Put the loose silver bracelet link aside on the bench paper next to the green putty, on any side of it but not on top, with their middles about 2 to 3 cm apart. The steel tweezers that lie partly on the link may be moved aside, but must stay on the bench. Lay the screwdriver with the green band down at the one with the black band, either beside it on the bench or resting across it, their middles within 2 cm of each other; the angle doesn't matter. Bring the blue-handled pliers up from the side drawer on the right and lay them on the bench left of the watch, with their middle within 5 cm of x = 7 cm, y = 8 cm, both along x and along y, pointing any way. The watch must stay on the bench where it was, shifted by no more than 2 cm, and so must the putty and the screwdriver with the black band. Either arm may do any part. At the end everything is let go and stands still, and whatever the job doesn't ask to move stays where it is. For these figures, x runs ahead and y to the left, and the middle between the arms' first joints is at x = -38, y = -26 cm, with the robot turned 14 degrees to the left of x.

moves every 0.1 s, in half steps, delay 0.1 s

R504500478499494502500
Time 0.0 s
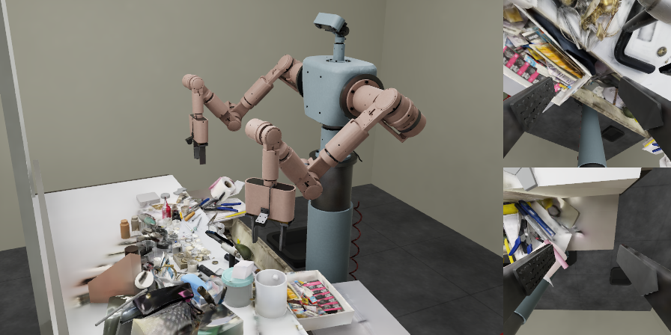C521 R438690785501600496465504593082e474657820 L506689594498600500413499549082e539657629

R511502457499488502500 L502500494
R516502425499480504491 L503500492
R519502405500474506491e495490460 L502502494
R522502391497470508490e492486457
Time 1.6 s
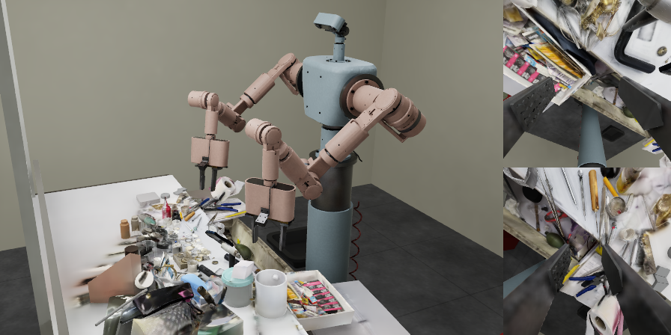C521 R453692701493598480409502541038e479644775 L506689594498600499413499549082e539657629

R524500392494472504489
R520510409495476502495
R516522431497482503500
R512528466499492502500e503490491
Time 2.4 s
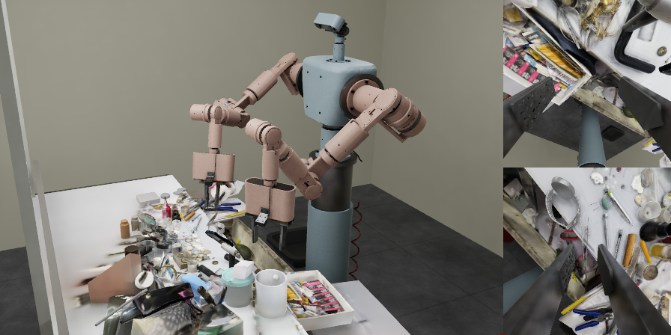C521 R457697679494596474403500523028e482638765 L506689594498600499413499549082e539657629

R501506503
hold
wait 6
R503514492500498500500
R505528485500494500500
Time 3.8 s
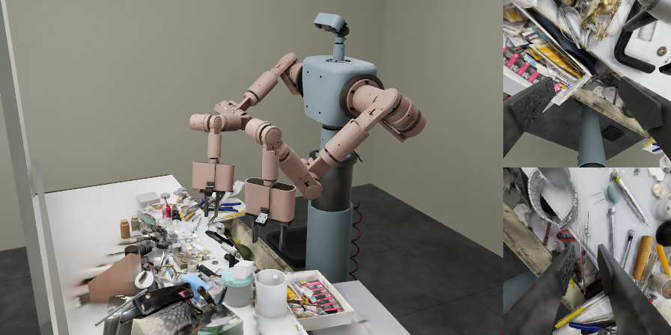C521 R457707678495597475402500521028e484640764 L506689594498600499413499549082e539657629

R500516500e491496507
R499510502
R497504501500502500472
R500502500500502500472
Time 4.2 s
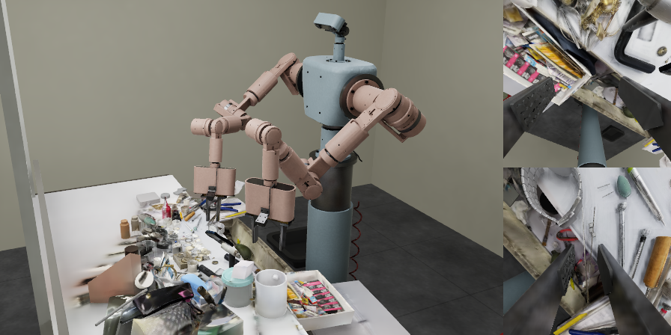C521 R458710677495597475402500521010e484640765 L506689594498600499413499549082e539657629

R500500500500500500492
R500500500500500500492
R500500500500500500492
hold
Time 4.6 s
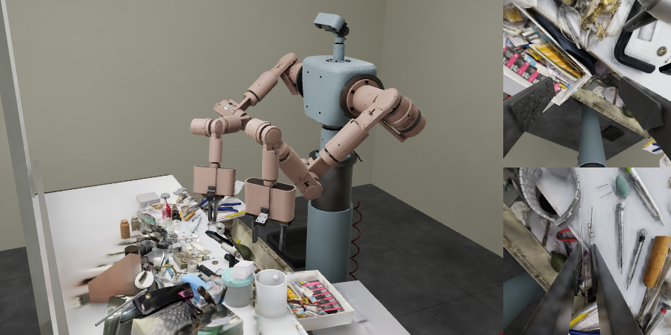C521 R458710677495597475402500521010e483639765 L506689594498600499413499549082e539657630

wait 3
R500480500 L487500512497512501500
R500460500 L476500525497522501500
R490444511500502500492 L459502545497536503491
R477432524498506499492 L444504556494548504491
R453452549500510500492 L436504566494556506489
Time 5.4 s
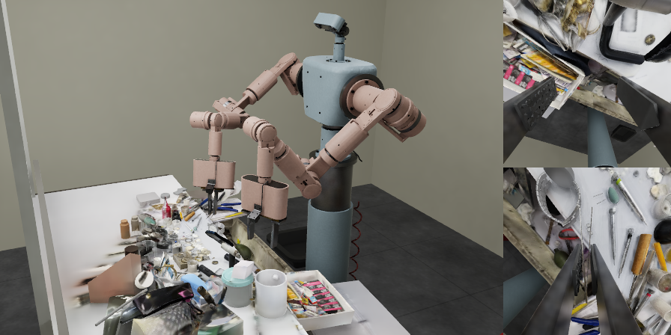C521 R456700680495597475403501523010e480638767 L498689601496600496427499569075e539658632

R436478571500514500492 L435502568494558506492e503506503
R428492583500518500492 L435504570495558507490e503506492
R425500586500518500492 L435506568495560507492
R425502586500518500492e465506568 L435504568497560509489
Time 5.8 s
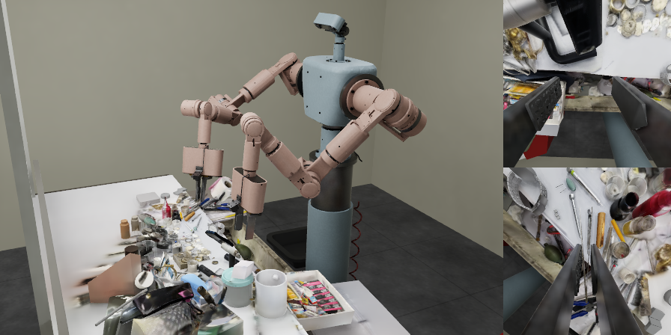C521 R442696695492597475406501533010e473638778 L484690616488599496464499593062e539658633

R425502586500518500492e468502567 L435502570499558510491
R425502586502516501492 L435504570499556508490e492490463
R427502586500518500492 L435502570499558508492e488484451
R427500584500518500492 L437502563499560508489
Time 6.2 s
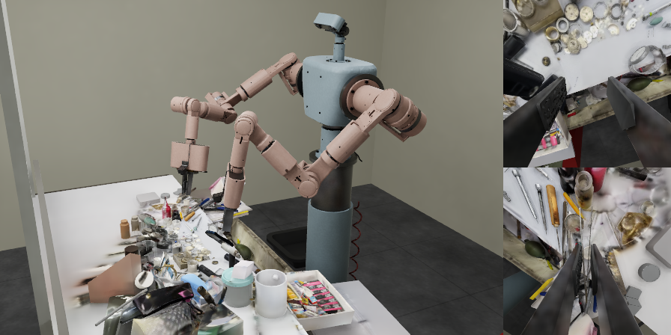C521 R427697712489597476411501545010e468639790 L470691631481598503508499600048e537656630

R427502584500518500492 L435502562501556509491
R427500586500516500492 L433502568503558510490e474462465
R426500588500516500492 L433502568503558510492e472454460
R426500588500518500492 L435502562504558508489
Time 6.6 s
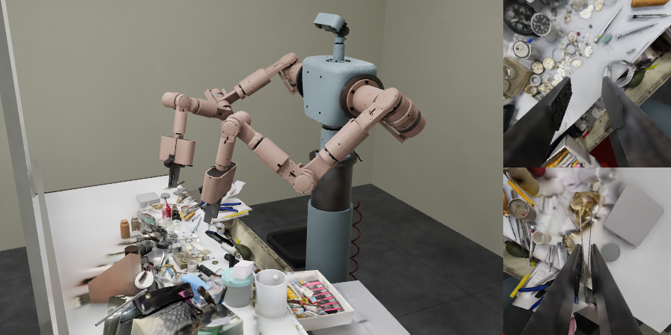C521 R412697730486597478417501555010e464638801 L456692646478597514550499586035e532648625

R427500584500518500492 L436500566504556506492
R431506579500516500492 L436502566504552506487
R434512576502516501492 L436500566506552506489e453408507
R455532554500512500492 L452512551507540505495e461416507
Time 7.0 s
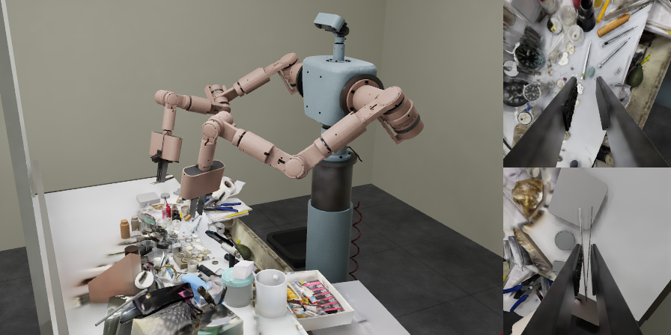C521 R398699746484597480424501565010e462637809 L443694659482595526582500558020e525636625

R473548533500506500492 L462520535506528502500
R488552515 L480522520502514501500
R498550506 L498526506
R502532501 L499518502
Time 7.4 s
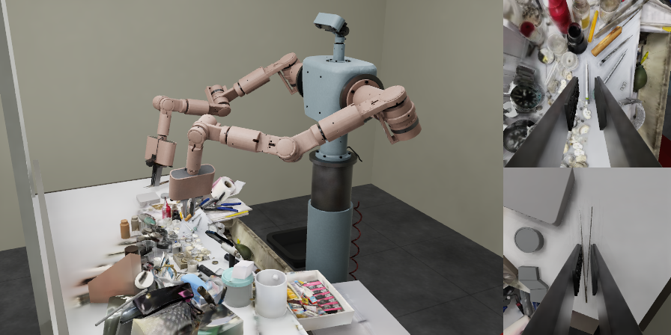C521 R393707751483596480426501567010e462638811 L438698664484594530588500547018e520625628

R503520499 L500512500
R500510500 L500506500e500496487
Le498496487
hold
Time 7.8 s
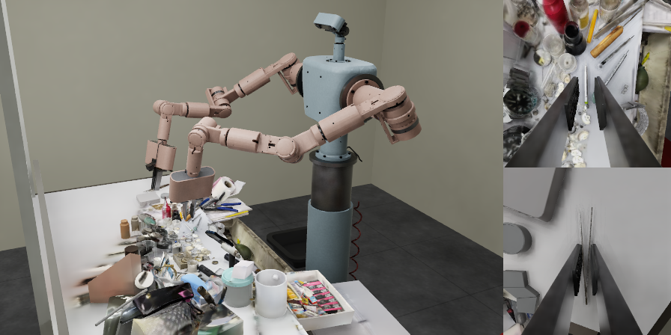C521 R393710751483597480426501568010e463639811 L438700665485594531589499546018e520625627

hold
hold
hold
hold
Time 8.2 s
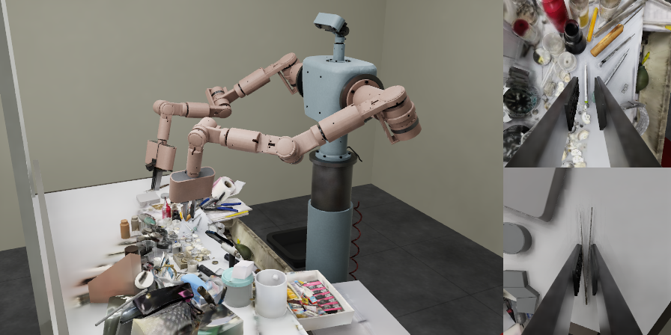C521 R393710751483597480426501568010e463639811 L438700665485594530589499546018e520625627

R500500500500500500516 L496520505502498501500
R500500500500500500516 L490538509502496501500
R500500500500502500507 L493540508
L498536506
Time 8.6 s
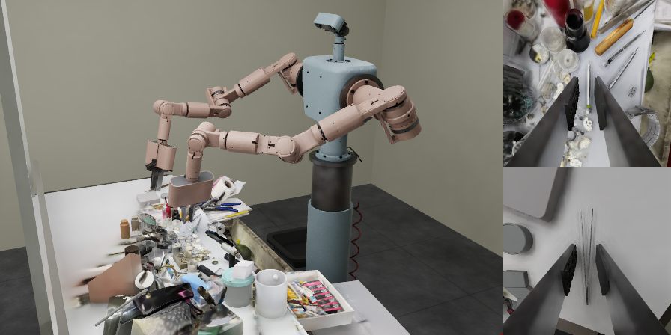C521 R394710751483596480426501567024e463639811 L437706665484594530588499548018e520625629

L501524503
L501514503e500502494
L500506500500500500482
L499502497499500502482
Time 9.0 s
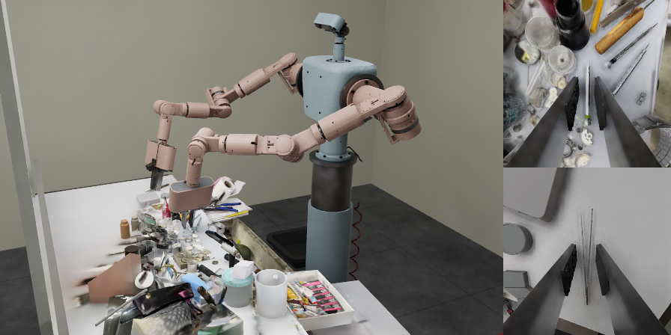C521 R394710751483596480426501568024e463639811 L437709666484594531588499548005e519625630

hold
hold
hold
hold
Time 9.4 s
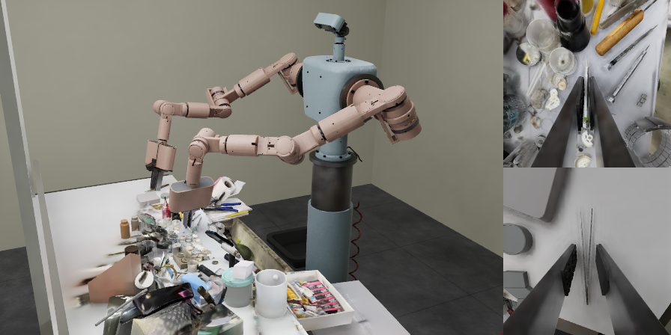C521 R393710751483596480427501568024e463639811 L436709666483594531588500548005e520625629

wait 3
R500480500 L499480496
R500458500 L497462490
R527444497503510497500 L499456496497508501496e493474491
R548434492506520494500 L501452504497518503496
R577460485508530490509 L509468522497534508496
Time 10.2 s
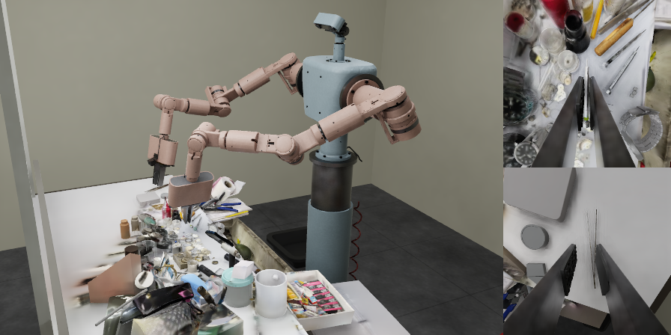C521 R399701751485598484433501574024e462639810 L437701665484594530591502542005e519623627

R596490481508540488509 L516488540497544509496
R611506480509540486510 L523500549497548509496
R609506480509540486507 L522500550499548510496
R612508478508540484509 L522504550499550510496
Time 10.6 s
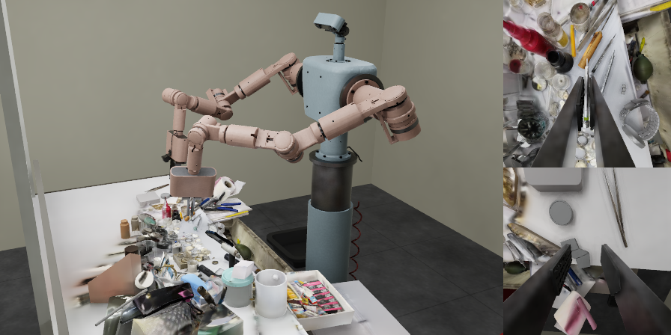C521 R420699748491599495461501592039e465642805 L440699673488594533599510508005e518621630

R609508480506540483507 L520506550501548509496
R609508480504540482515 L518514545502540507496
R612506476502542482513 L514520537502532507496
R601510479502538484500e544546465 L508524520501516504496
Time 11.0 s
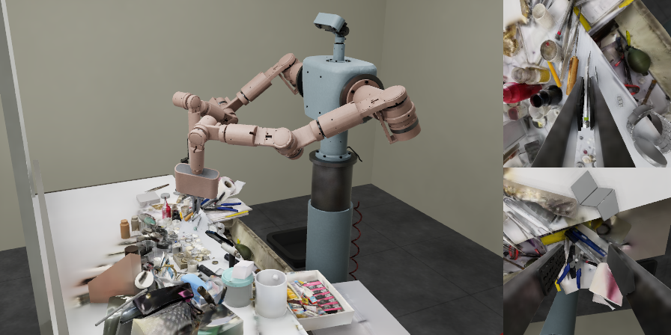C521 R443701744503600500494500600058e472650798 L444702682493593536596516476005e518620634

R594516481499534485500e549548471 L504524508
R566532488498522489500 L502518501e496488505
R543546492498512493500 L500512500e495484507
R518542496499506497500 L500506500500500500514e497490509
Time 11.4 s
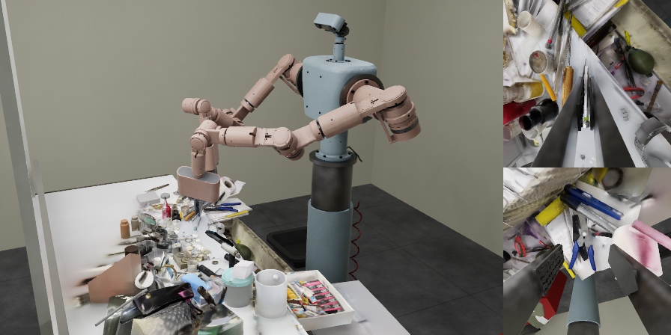C521 R457707742511599499512500599058e479657795 L445706684494593537595517475005e518620636

R507532498 L500502500500500500508
R502520501 Le499494508
R500512500
R500506500
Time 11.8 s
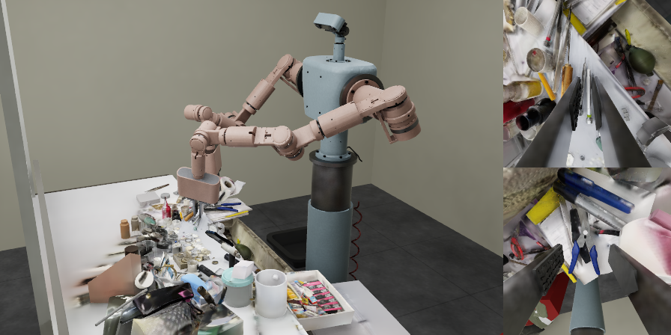C521 R458711741511599497513501599058e482660795 L445707684494593537595517475013e518620635

hold
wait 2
L501478496498498499500e500498489
L505458493496496499500e501500479
L513460481487486495506
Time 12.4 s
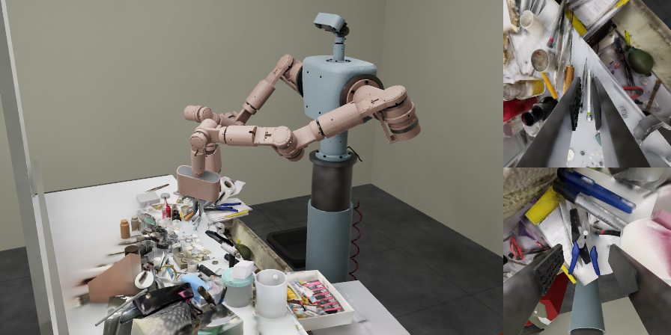C521 R458711741511599497512501599058e482660796 L445702684494593536596516476013e518620634

L523470470479478493506
L528484463476476489514
L531498462475474487512
L527502467477474487500e501508528
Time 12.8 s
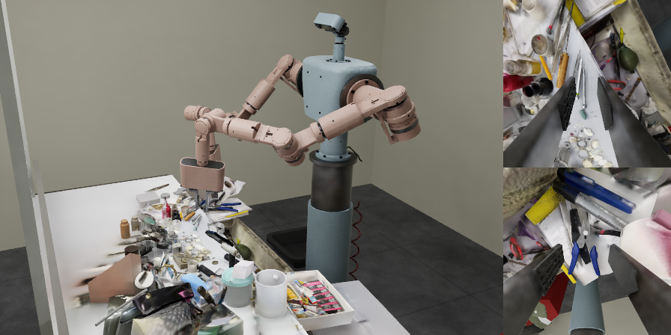C521 R458711741511599497512501599058e482660796 L451699676496598519600505495030e518620631

L525504473481478489500e501510534
L517512489490486492500
L510520497495494496500
L503518499
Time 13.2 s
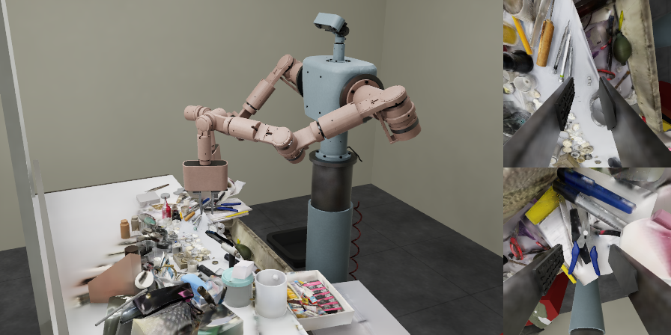C521 R458711741511599497512501599058e482660796 L454700672500600509600500505030e518620635

L502512501
L500506500
hold
hold
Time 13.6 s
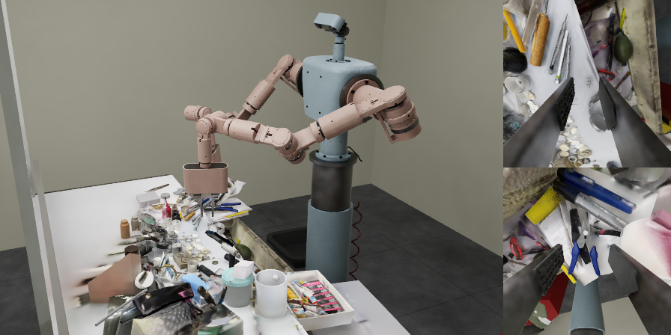C521 R458711741511599497512501599058e482660796 L454702672500600509600499506030e518621636

hold
hold
L502514505500500500492
L506528508500500500492
L506534506
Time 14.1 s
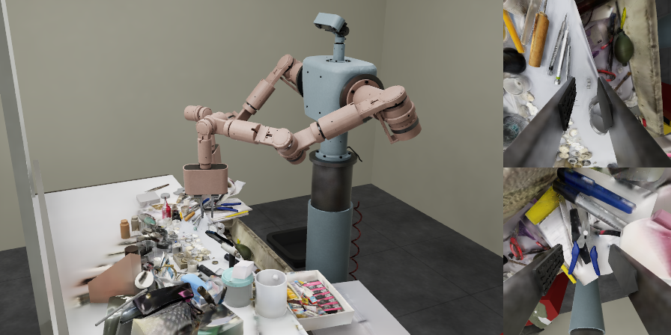C521 R458711741511599497512501599058e482660796 L455704673500600509600500506024e518622636

L503534503
L502524501
L502514501
L502508501
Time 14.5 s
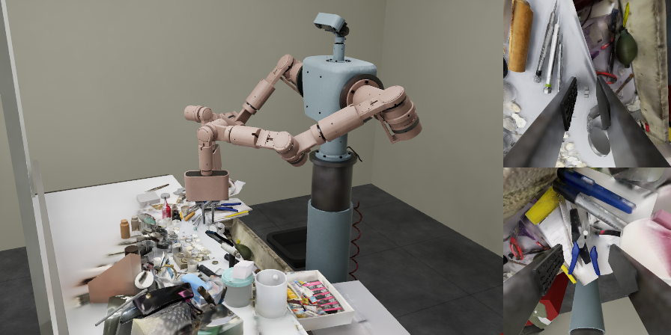C521 R458711741511599497512501599058e482660796 L455709673500600509600499506023e519625638

L502508501
L500506500e503510510
Le504508508
hold
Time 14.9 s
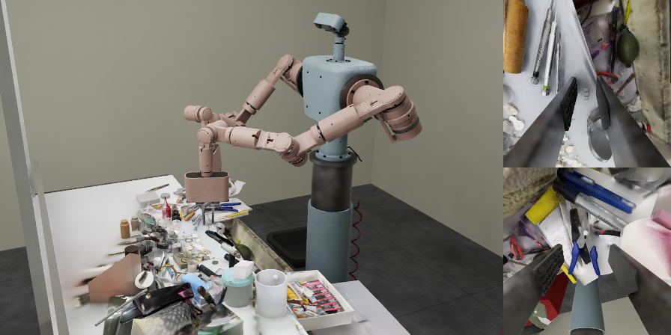C521 R458711741511599497512501599058e482660796 L455710673500600508600500506023e519626638

hold
hold
L500500500500500500477
L500500500500500500477
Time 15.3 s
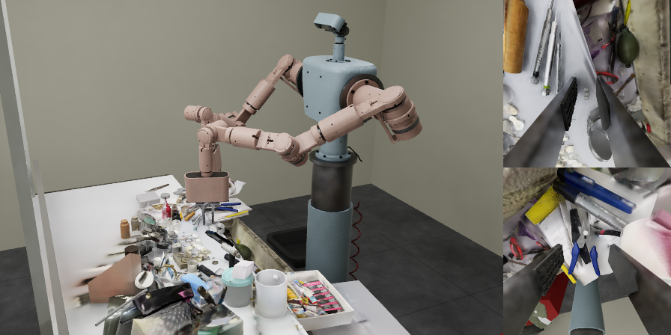C521 R458711741511599497512501599058e482660796 L455710673500600508600500506014e519626639

hold
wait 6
L500480500
L498462499500498500496
L486464493502476501496
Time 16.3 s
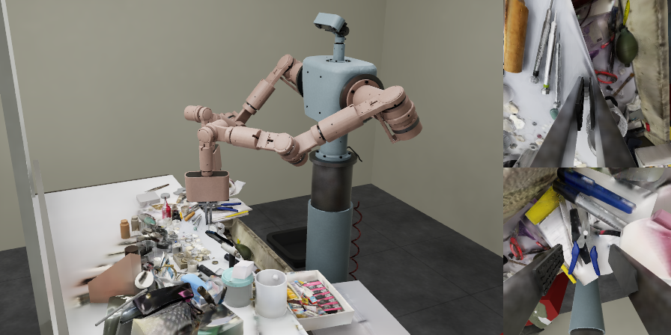C521 R458711741511599497512501599058e482660796 L455707674500600508600499506005e519625638

L474470489504456501496
L469484485504446501496
L466496483503442503496
L466500483503442503496
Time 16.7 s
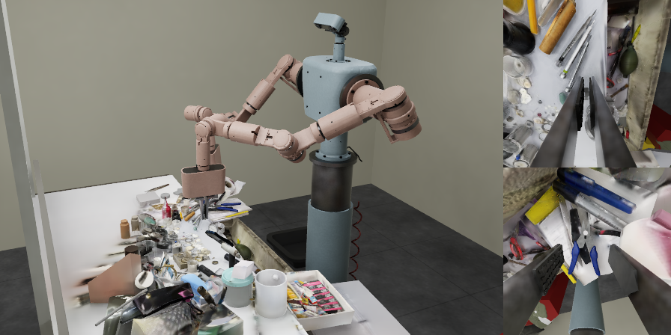C521 R458711741511599497512501599058e482660796 L450704671496599510590499544005e518623637

L466498483503442503496
L466498483503442503496
L466500483502442505496
L466502483501442504496
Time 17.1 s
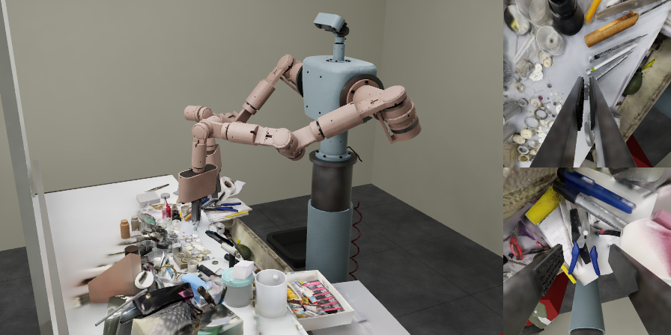C521 R458711741511599497512501599058e482660796 L442704667489599509561500580005e518620638

L466504483501442504496e489462507
L470506483501450504496
L474512484501458504496
L486518493499480502496
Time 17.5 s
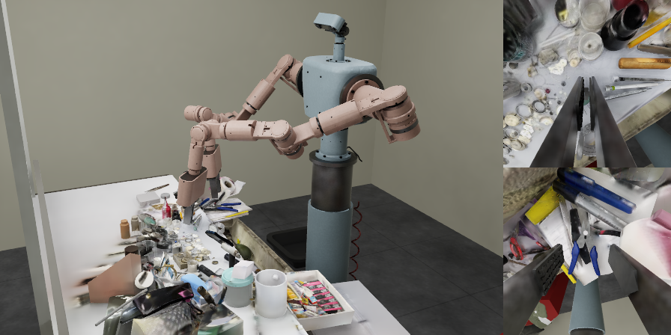C521 R458711741511599497512501599058e482660796 L437706664484599505529500596005e517616639

L494522498
L498518499
L498512499
L497506501
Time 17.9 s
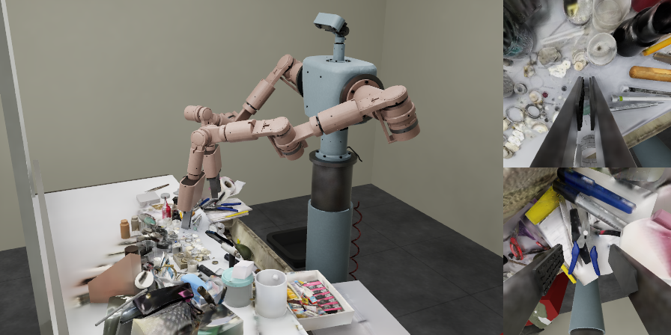C521 R458711741511599497512501599058e482660796 L435709663482598503524501597005e516614640

hold
hold
hold
R506516496500506500500 L500500500500500500514
R509534493501510498500 L500500500500500500509
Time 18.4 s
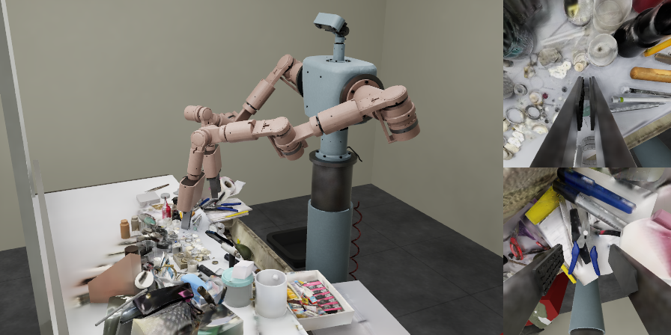C521 R458712741510599497514501599058e483661796 L435710663482598503524501597012e516614640

R508548494501506498500 L500478500
R505552498 L500458500
R504542501 L501434503e501506467
R504528501 L505418504e502508465
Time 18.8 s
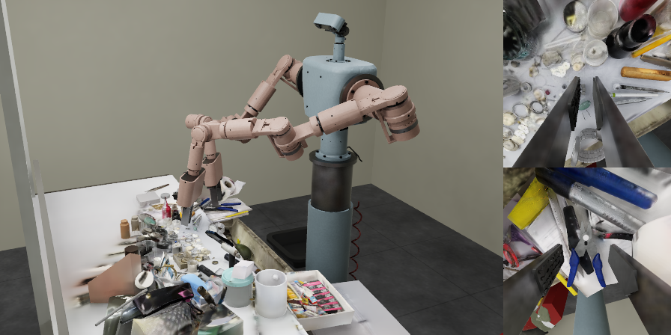C521 R459722740511599497517501599058e485664796 L436702664482598503524501597015e517615635

R501518503 L529428525502506507513
R500514500 L555442543504510512513
R500506500 L576474548504514512522
L582490555504516512517e535602479
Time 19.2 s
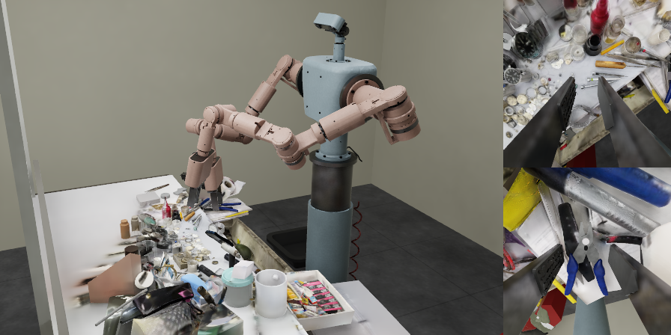C521 R459724740511599497517501599058e486665797 L445689672475597507529500596039e520623625

L587494559504516512522e541614504
L590496570508514513517
L584494568506514513527
L578492562505514510521e537572528
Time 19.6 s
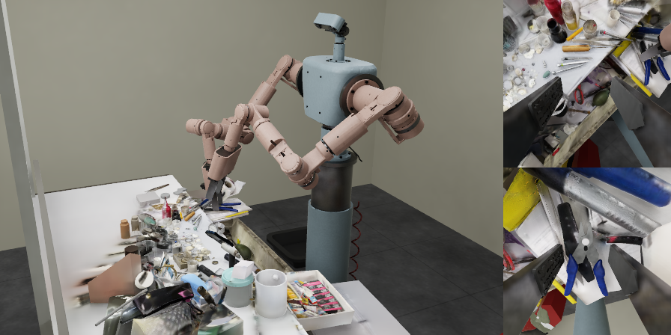C521 R459724740511599497517501599058e486665797 L461687685468594513539500592068e526639624

L560496547504512508507e535568538
L545498540507506505500
L522498521503504503500
L507500505
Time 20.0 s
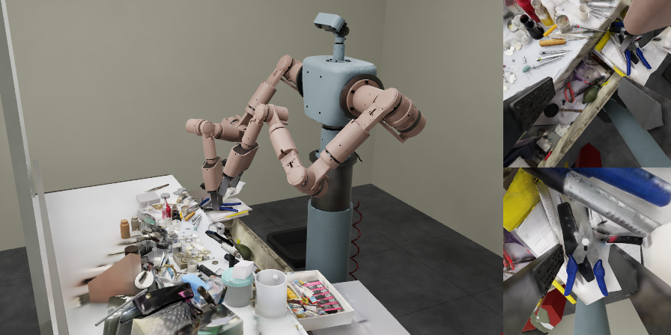C521 R459724740511599497517501599058e486665797 L472686693464591518545500590082e531649628

hold
Le504506506
Le504508506
hold
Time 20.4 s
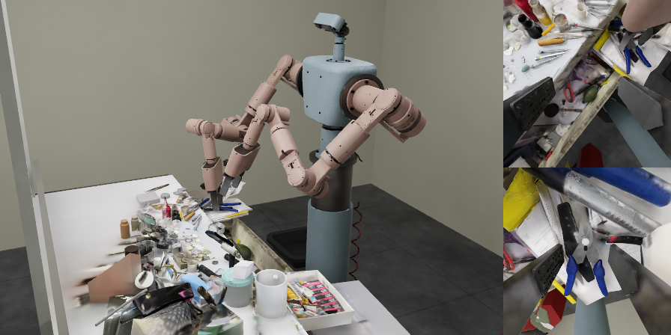C521 R459724740511599497517501599058e486665797 L472686693464591518545501589082e531650628

hold
hold
R500500500500502500460
R500500500500502500460
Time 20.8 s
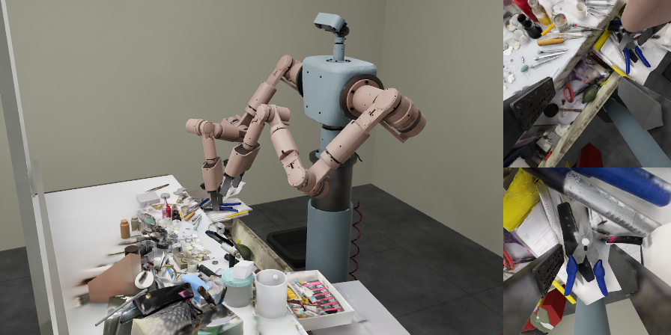C521 R459724740511599497517501599047e486665797 L472686693464591518545501589082e531650629

R500500500500500500460
R500502500500500500460
R500500500500500500460
hold
